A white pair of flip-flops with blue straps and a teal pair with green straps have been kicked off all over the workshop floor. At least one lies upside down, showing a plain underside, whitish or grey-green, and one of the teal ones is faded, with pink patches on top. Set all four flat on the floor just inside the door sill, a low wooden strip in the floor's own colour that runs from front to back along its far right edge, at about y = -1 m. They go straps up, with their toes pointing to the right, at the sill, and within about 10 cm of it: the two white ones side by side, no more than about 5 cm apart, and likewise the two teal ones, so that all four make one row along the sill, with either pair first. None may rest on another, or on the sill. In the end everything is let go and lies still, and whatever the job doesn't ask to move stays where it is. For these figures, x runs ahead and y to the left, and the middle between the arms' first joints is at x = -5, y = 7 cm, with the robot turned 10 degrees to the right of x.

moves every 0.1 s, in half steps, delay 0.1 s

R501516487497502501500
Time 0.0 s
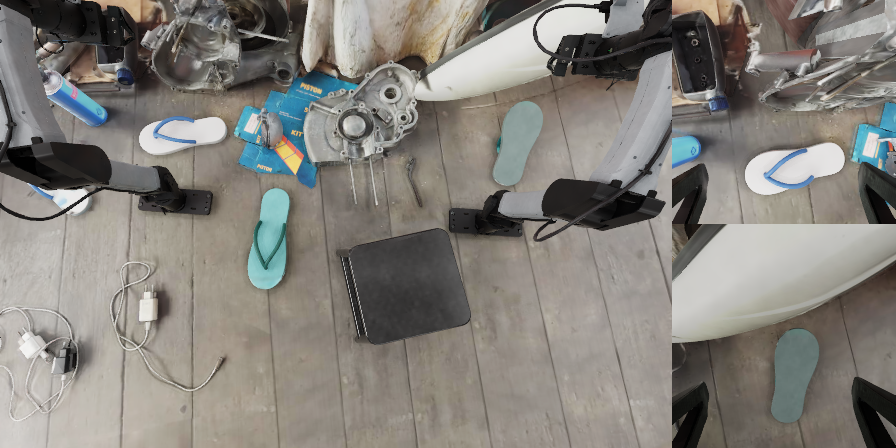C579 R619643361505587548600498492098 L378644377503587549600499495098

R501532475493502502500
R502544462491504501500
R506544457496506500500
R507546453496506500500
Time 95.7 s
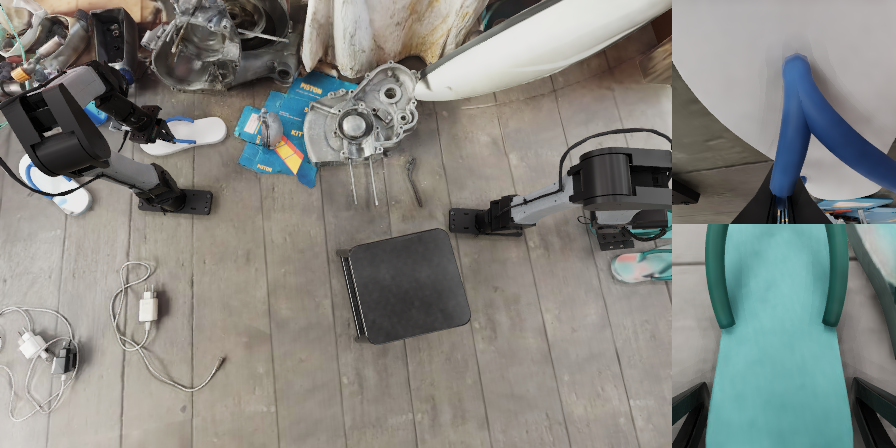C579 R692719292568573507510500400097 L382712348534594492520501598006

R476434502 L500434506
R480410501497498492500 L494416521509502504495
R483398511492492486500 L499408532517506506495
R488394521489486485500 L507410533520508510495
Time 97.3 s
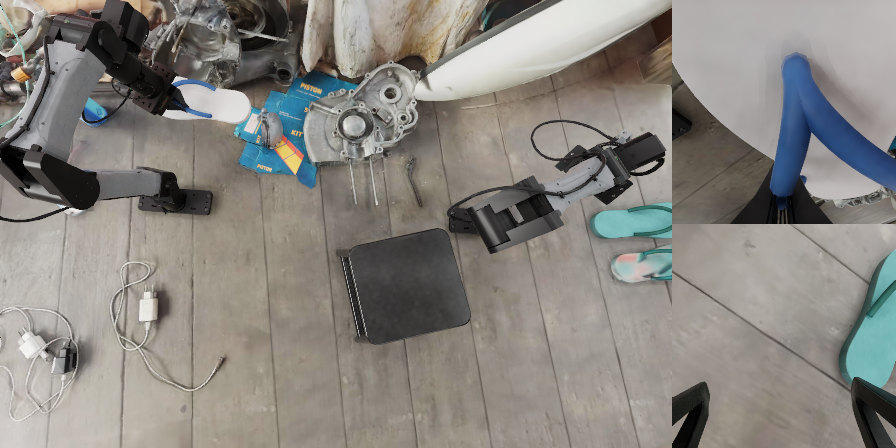C579 R659693320555580523564477427097 L408674352528596505552481583006

R464436549488464474500 L549428506528508500495
R466436549491464473500 L548428508530508501495
R466438551496462471500 L548428510530508501495
R465438553501460470500 L551428517530506499495
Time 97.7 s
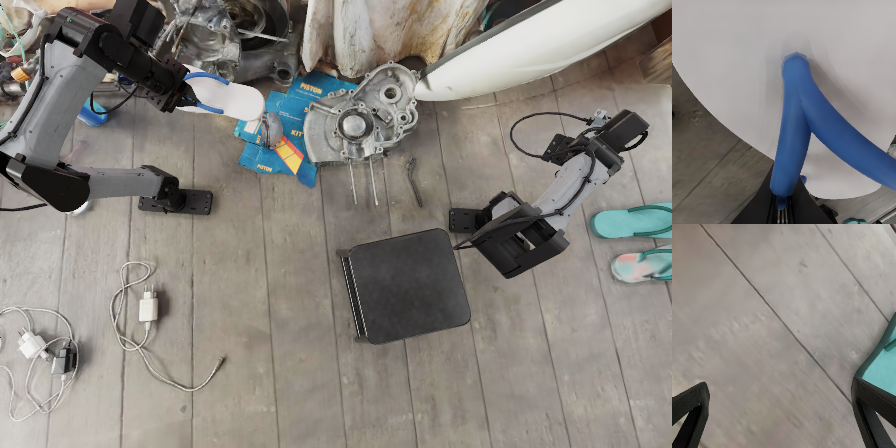C579 R649690330552579531579468447097 L418665351529595512559472575006

R462440550503460469500 L553432524530504499495
R460444549505460470500 L555436529529504498495
R458446548509460471500 L556440532528504500495
R456448548511460472500 L558440533529504498495
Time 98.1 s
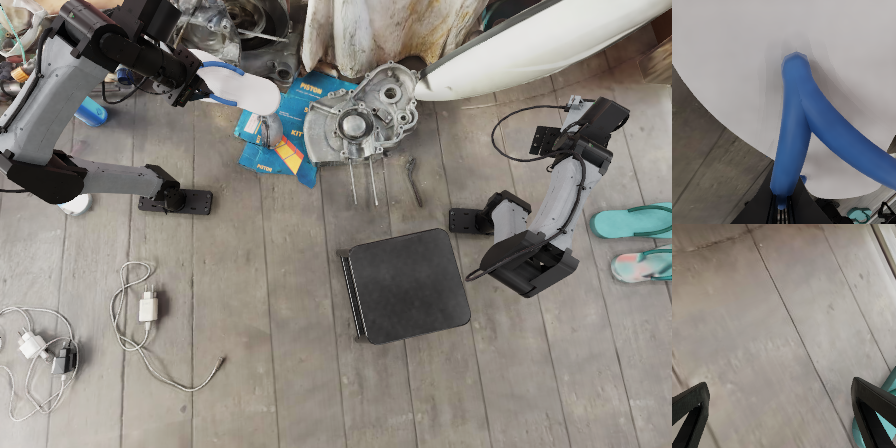C579 R640685339550574545587460470097 L429657352532593521565463567006

R451454544511460472500 L562442534530502499495
R448460540511460472500 L562444534529500498495
R444464534512460473500 L561446536529500498495
R442472529512460475500 L561448536529500498495
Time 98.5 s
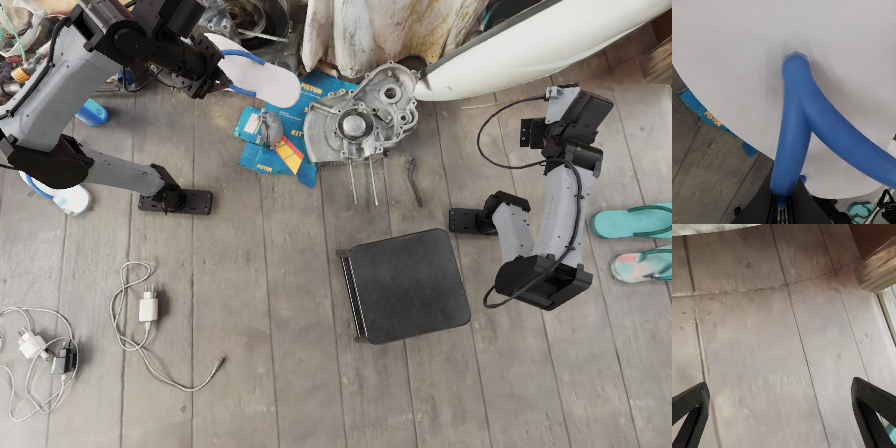C579 R630679348543565563587452490097 L441652355534590528568456559006

R440472524513460477500 L564450535529500498495
R440472524513462477500 L566452534529498498495
R435472520515462478500 L567456532529498496495
R434470516517462479500 L568456530529498496495
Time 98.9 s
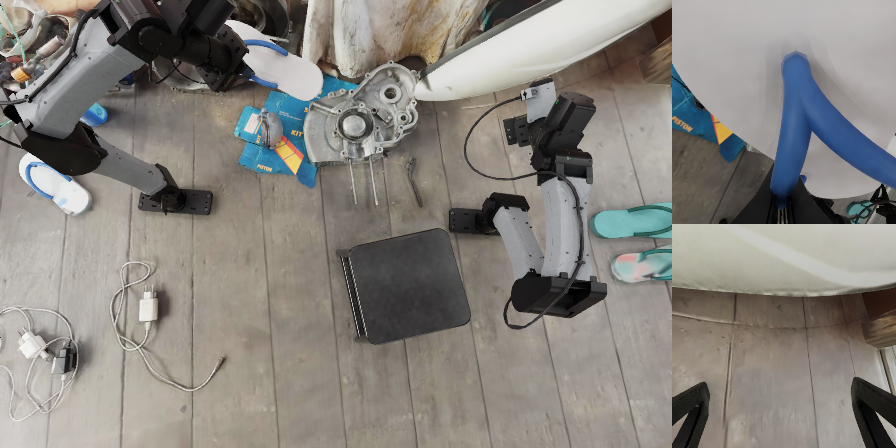C579 R617675354529556577583444509097 L454648358535587535570451551006

R434472509519462479500 L567458525529496496495
R433470509520462480500 L569458526529496496495
R430470504520462480500 L570462524527496495495
R432470500520462482500 L571464522527496495495
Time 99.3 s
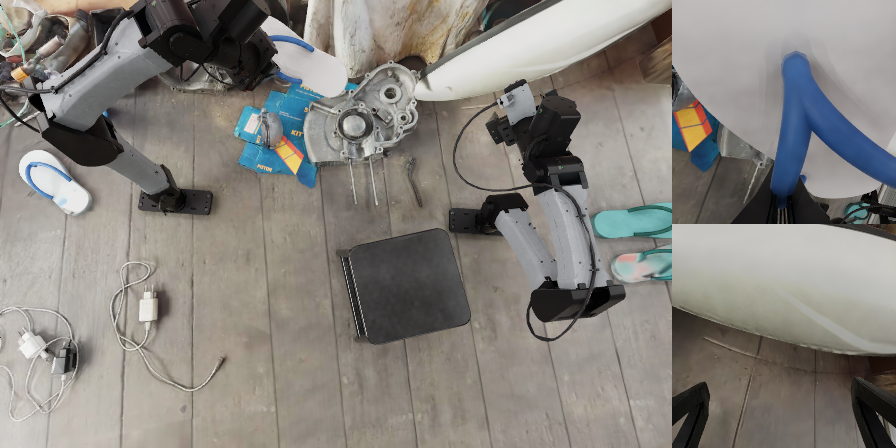C579 R603672357511547588573437525097 L467647359537583542572446544006

R432470493522464483500 L572466519528496494495
R431470491523464485500 L573468517528496494495
R430470486525464486500 L570470514526494493495
R434468483526466488500 L570472512526494493495
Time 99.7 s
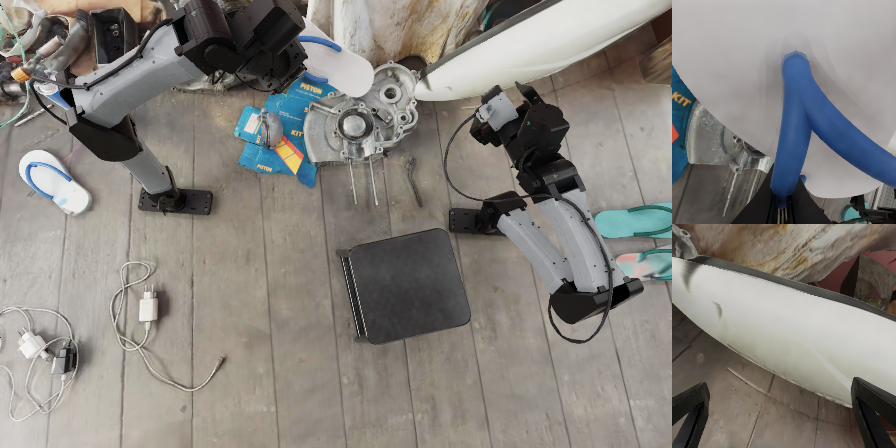C579 R589668356490538592561429535097 L481647359539579548572442537006

R435468480526466488500 L567474508526494493495
R436470476525468490500 L566476506526494493495
R440470473524470492500 L562476506526492493495
R445472471526470495500 L558478505525492490495
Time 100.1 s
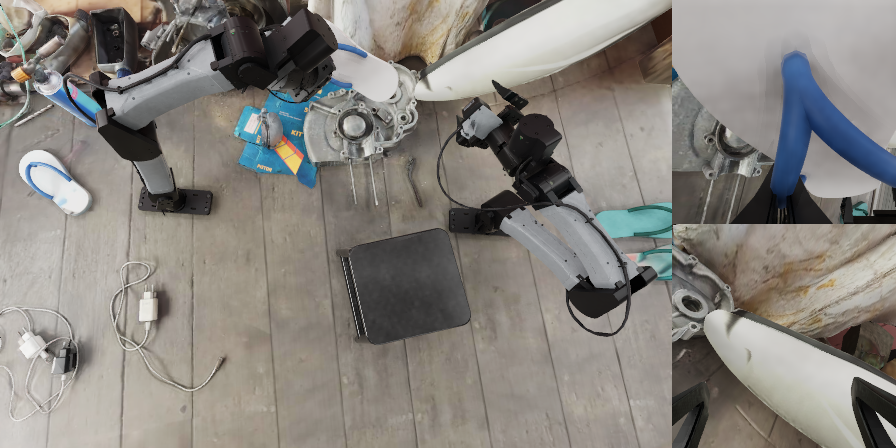C579 R573663352466526590548422540097 L496649357541573554572437530006

R453472472525474497500 L552480505522492491495
R456474470523476496500 L546480502522492491495
R456476470520478497500 L544480504522492491495
R463476473520480499500 L537480503520492493495
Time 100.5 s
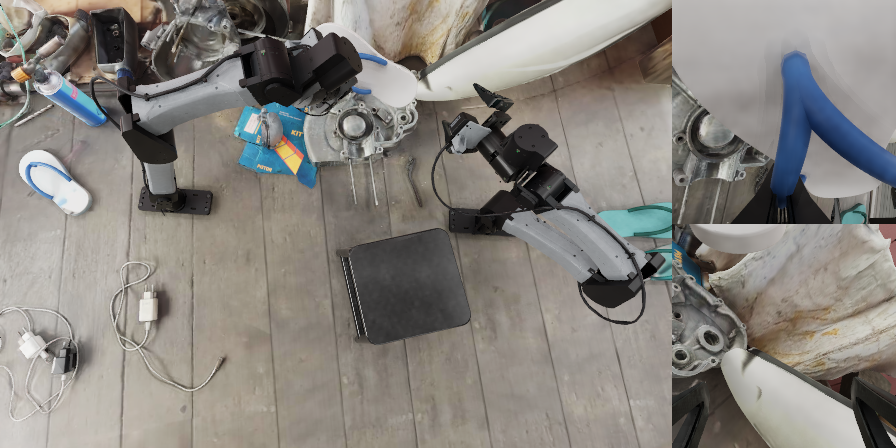C579 R563660347450517585539417540097 L505652355543569559571434526006

R484484485515492499500 L522476508517492494495
R487484489513494501500 L520474510515492493495
R483484487512492502500 L518474509516492491495
R489484489510494502500 L516472508514492490495
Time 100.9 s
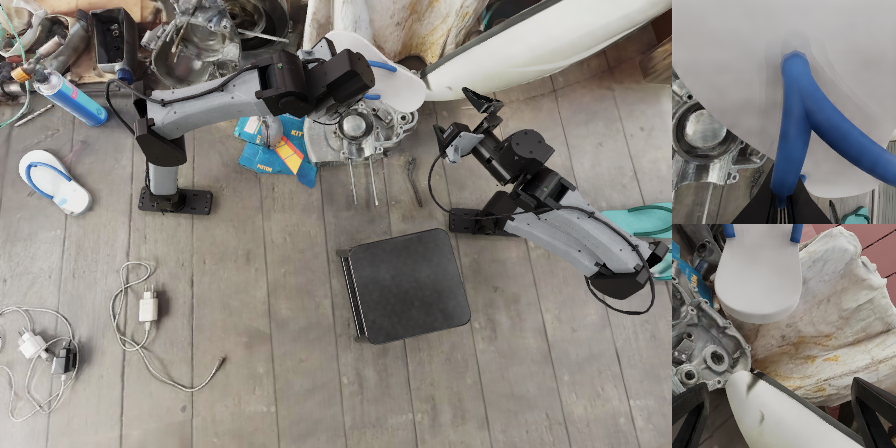C579 R559658344444513582536415538097 L509653354543567561570433524006

R490490492508496501500 L512478507513494494495
R488490491508496501500 L512484509512494496495
R486490492508496501500 L514484509513494494495
R494494498506500500500 L509480510513494494495
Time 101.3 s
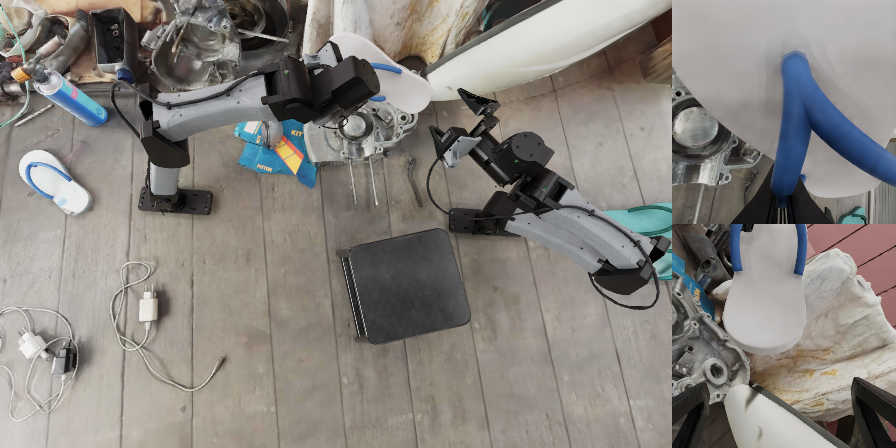C579 R555657342439510579534414537097 L512654353544565562569432522006

R497496501506500502500 L503484508512494496495
R495494502506500502500 L503490508511494498495
R496494500 L501496509511494500495
R495496502 L498498510508494501495
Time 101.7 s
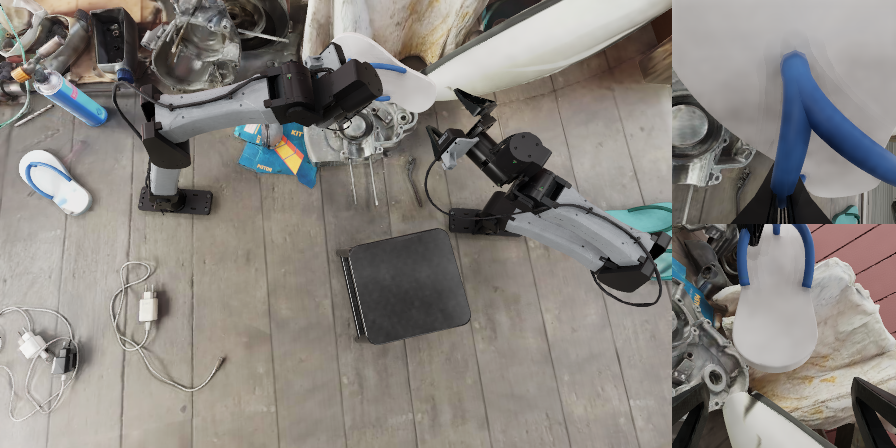C579 R554656342438508578534413536097 L514653352546562564567429521006

R495494502 L496502509508494501495
R499494502 L496498511508494501495
R502494501 L494496511508494501495
R506492500 L494488511508494501495
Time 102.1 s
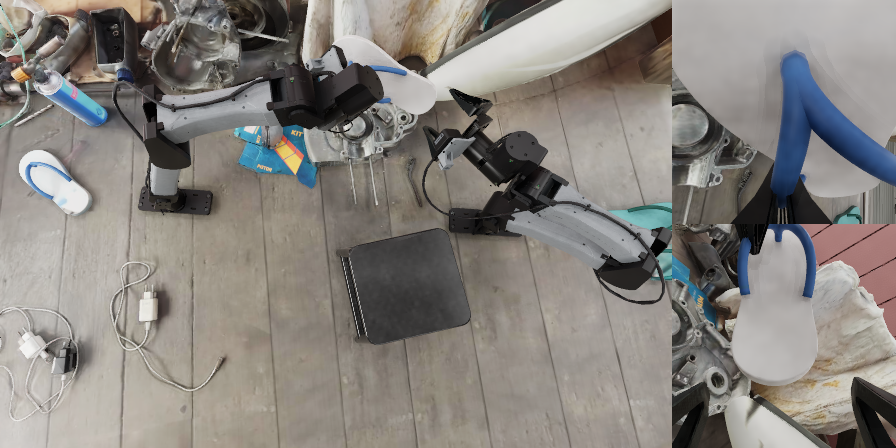C579 R552657342437509577533413537097 L514655352545562564568429521006

R506492500 L494488511508494501495
R506492502505502504500 L494488511508494501495
R506492502505504504500 L494488511509494499495
R506492500 L494488511509494499495
R508494501 L494488511508494501495
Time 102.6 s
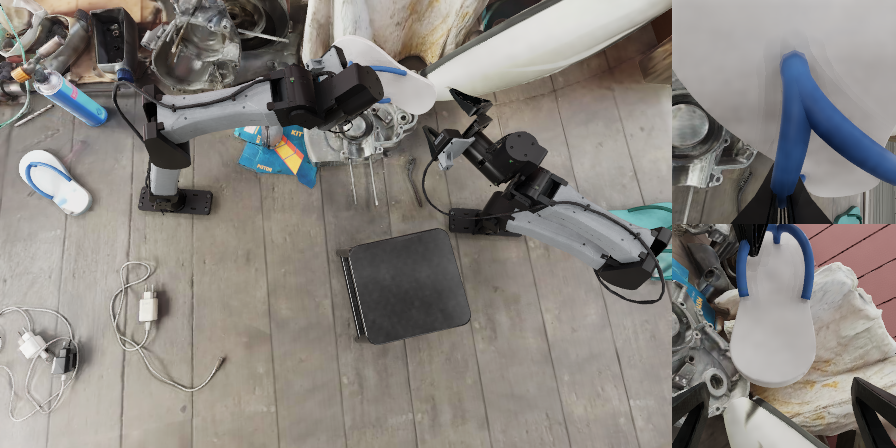C579 R552656342437508577533413536097 L514655352545562564568429521006

R508494501 L494484511509494499495
R507494503 L494482511509494499495
R507492503 L494482511509494499495
R507494503 L495484509509494499495
R507494503 L495482509509494499495
R496502505496506505500 L494484511509494499495
R486512508491510507500 L494482511509494499495
R474512522491510507500 L494484511509494499495
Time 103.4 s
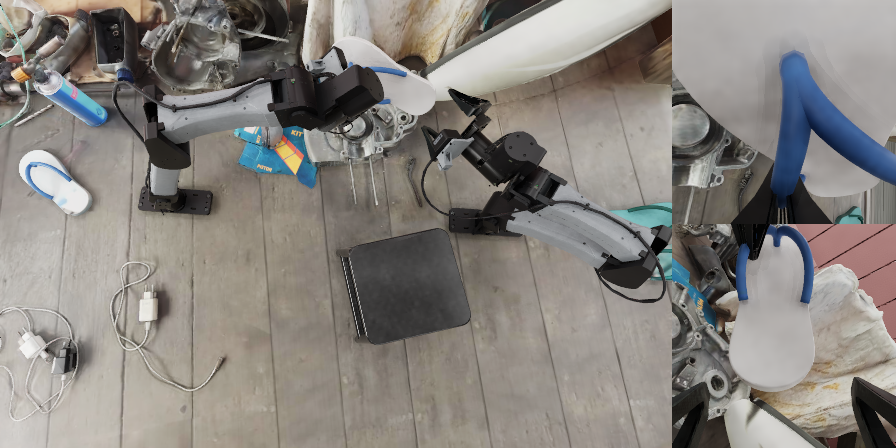C579 R550657342436508576532413537097 L514655352545562564568430521006

R474504539493512508500 L494484511509494499495
R487500534495512507500 L494484511509494499495
R490492533497510507500 L494484511509494499495
R490476533502508511500 L494482511507494498495
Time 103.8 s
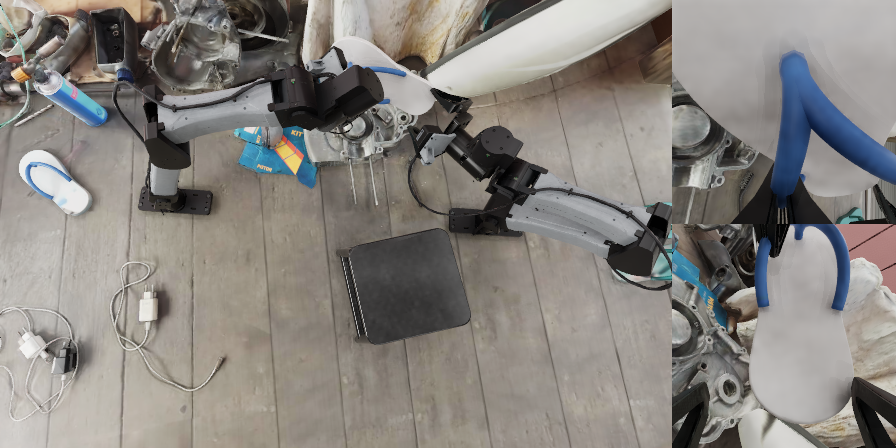C579 R544662346437513577531414541097 L514655352545562564568430521006

R491472529503508510500 L497484507505496498495
R491474524501506509500 L499486502
R491470524503504510500 L503488499
R491468524503504510500 L503488497
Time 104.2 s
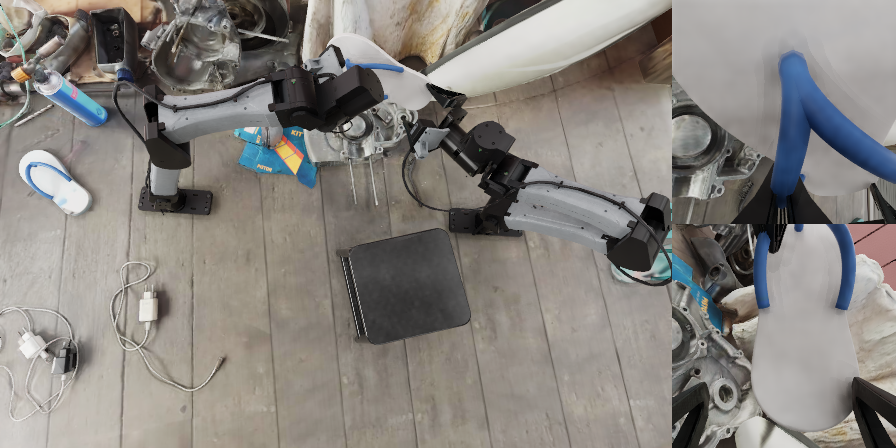C579 R542662349438512578533414540097 L513655354542560568568430521006

R495468519503504510500 L507488494
R495466518503504510500 L507490492
R495466518503504510500 L507488492
R493464519503504510500 L507490492
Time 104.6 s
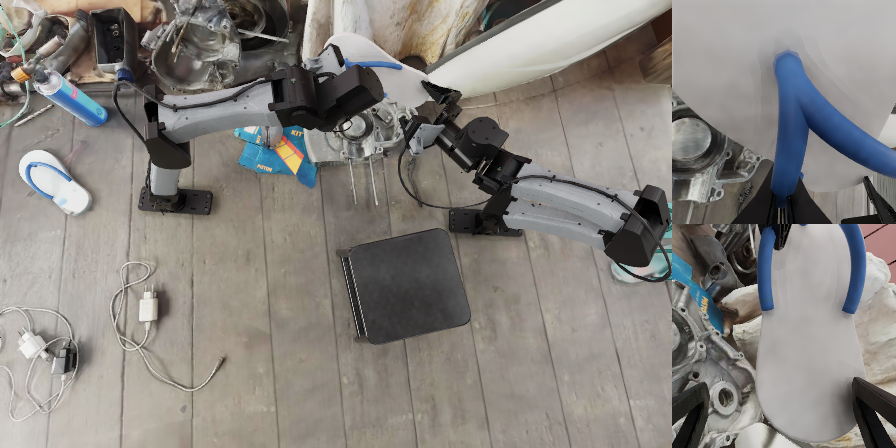C579 R540663352438514578532414541097 L513655355541560569568430521005

R495464518503504510500 L507490492
R495462518503504510500 L507490492499504497495
R499460515505504510500 L507490492497504497495
R502460511504504512500 L508490490497506497495
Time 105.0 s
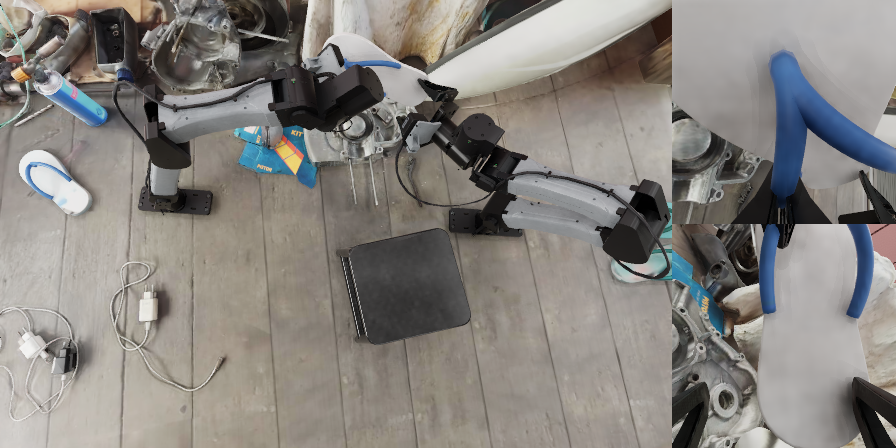C579 R538664353438515577531414541097 L512655355541560569568429521005

R503460510504504512500 L508490490497506497495
R503460510504506512500 L508490490497506497495
R503460510504506512500 L508490490497506497495
R505458510504506512500 L508490490497506497495
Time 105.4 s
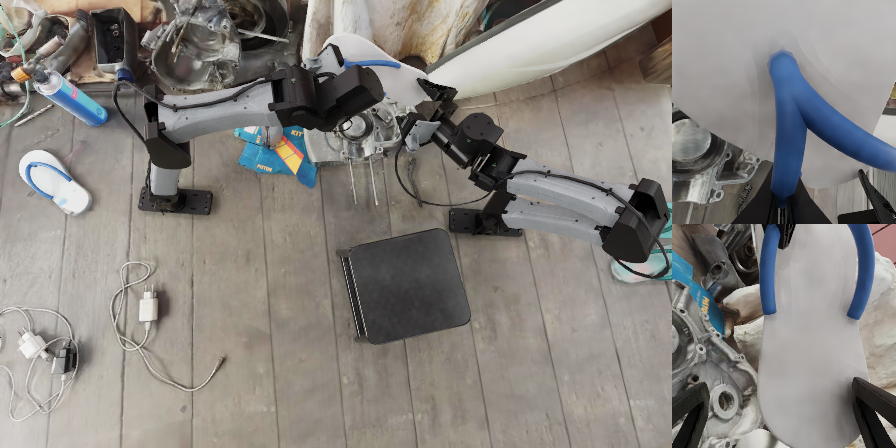C579 R538664353438515577531415541097 L512655355541560569568429521005

R505458508504504512500 L508490490497506497495
R505458508504506512500 L508490490497506497495
R505458510504506512500 L507490492499504497495
R505458510504506512500 L507488494
R505458510504506512500 L507488494
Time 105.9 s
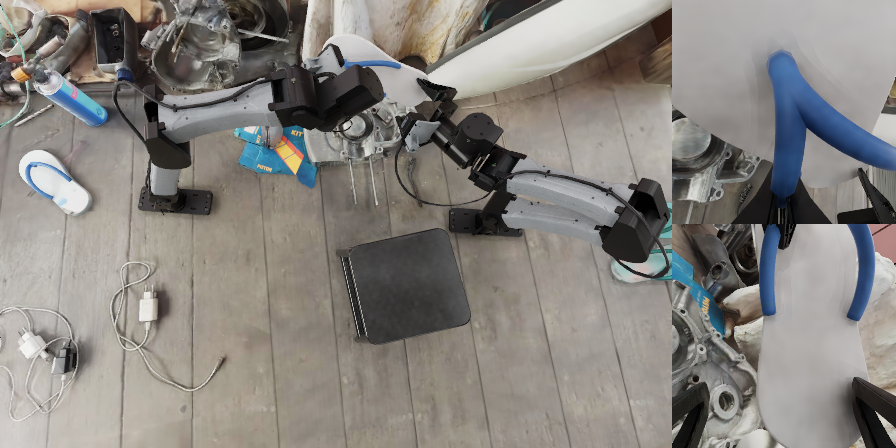C579 R538664353438515577531415541097 L513655355541560569568429521005

R505458510504506512500 L507490494
R505460508505506510500 L507492494
R505466508505504510500 L507494494
R506474507503504508500 L505494493
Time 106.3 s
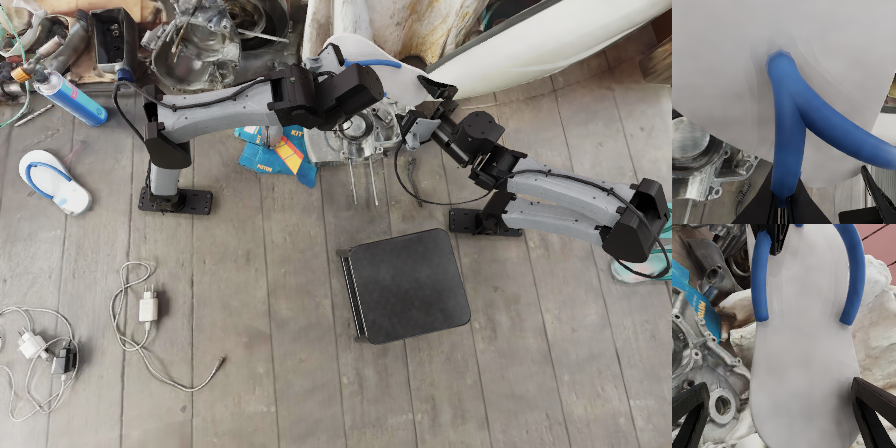C579 R537662354438513577533415541097 L513654354542560568567429521005

R507478505504504506500 L504494495
R505480504502504505500 L504494495
R505480504502504505500 L503494497
R505480504502504505500 L503494497
R505480504502504505500 L503494497
R505480504502504505500 L503494499
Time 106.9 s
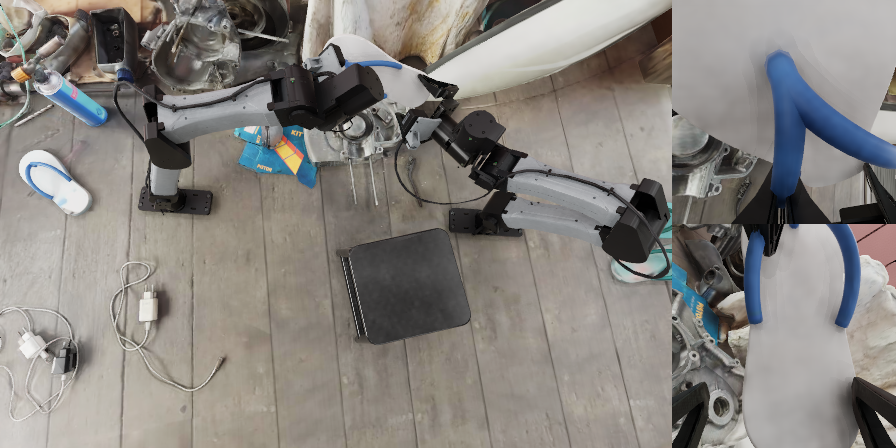C579 R537661354438512578534415541097 L513654354543560567567429521005

R505484504502504505500 L503494499
R507490503 L502494501
R506492502 L502494501
R506492502 L501494503
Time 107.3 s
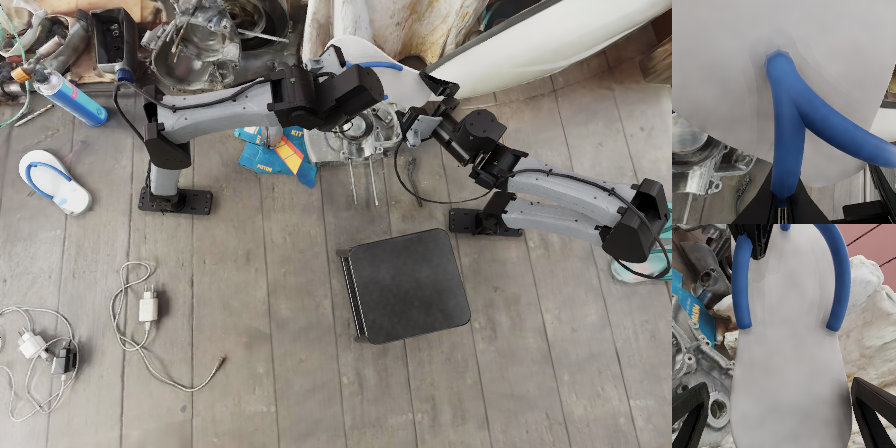C579 R538660354439511578535415540097 L514654353544561566567429521005

R504492501 L498494506
R504492501 L497496507
R504494501 L497498507
R504494501 L497496507
R503494499 L497498507
R503494499 L497498507
R503494499 L497498507
R503494499 L497498507
R503494499 L497498507
R503494499 L497498507
R503494499 L497498507
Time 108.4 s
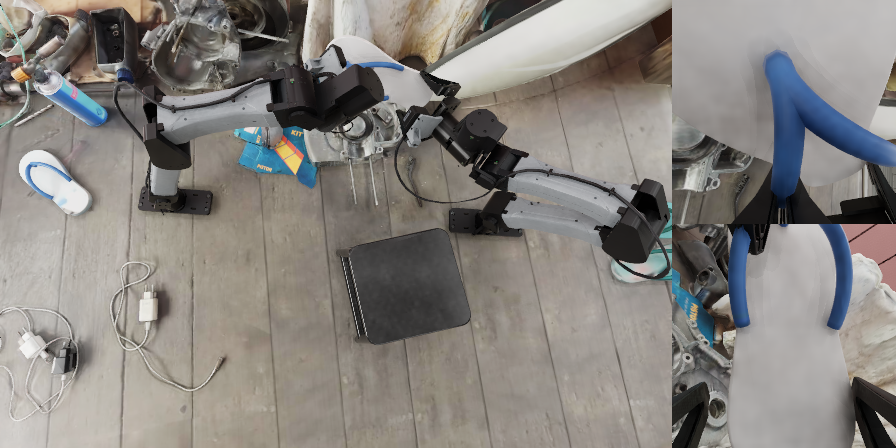C579 R538660354439511579536416540097 L514653352544560566567428520005

L497500507
L495502507
L495502507
L495502507
R502496501502496501500 L495502507
R504490501503492503500 L495502507
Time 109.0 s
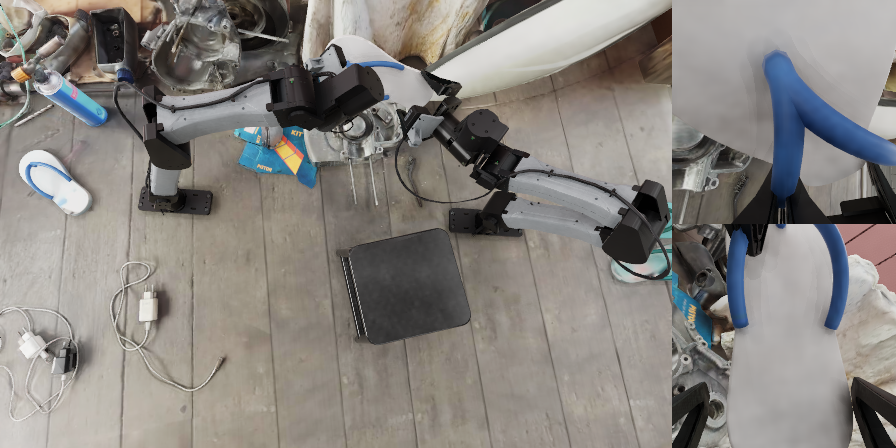C579 R538659355439510579537416539097 L514653353545560566567428520005

R500494506502488505500 L495502507
R489502507501486503500 L495502507
R483514506500484500500 L497502507
R482518502498486499500 L498504506
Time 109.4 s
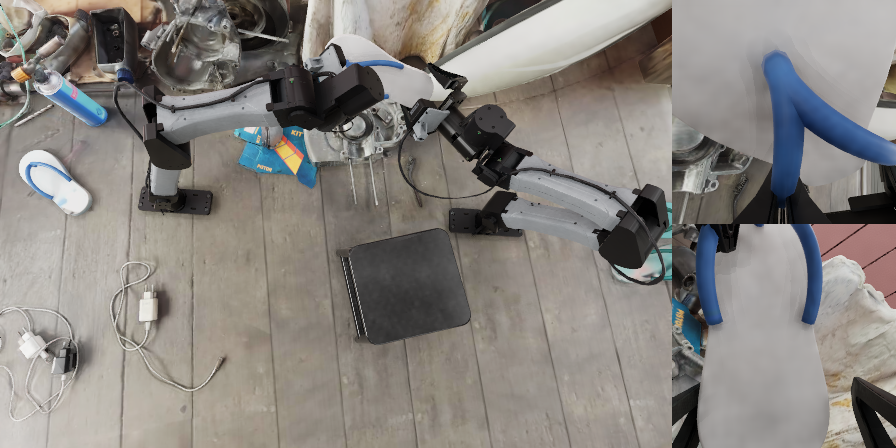C579 R540656357439505579540416537097 L514653353544560567567428520005

R484520503498486499500 L499506502
R485522505497488497500 L500506500
R486524503497490497500 L500508500
R487524499497492497460 L503508499
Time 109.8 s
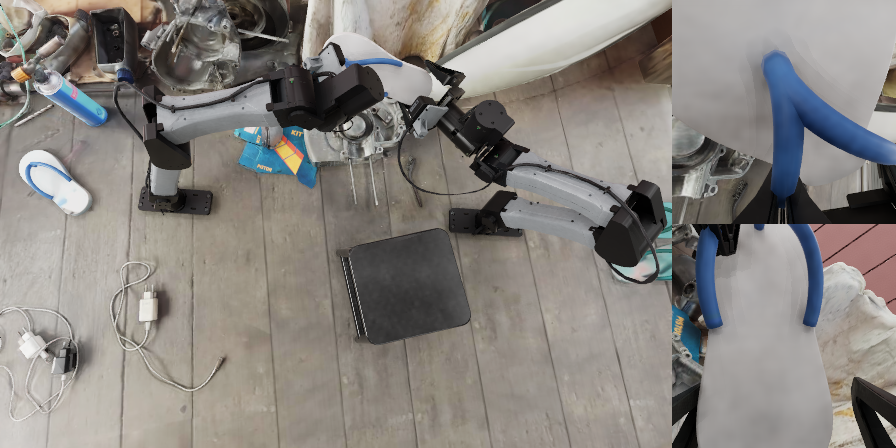C579 R539656359436504576540417538097 L513652354543559569566428520005

R491520496497492497460 L503508499
R495516496497494497460 L501512496495504502496
R497516497497496497460 L501514496495504502496
R497516497497496497460 L501514496495504502496
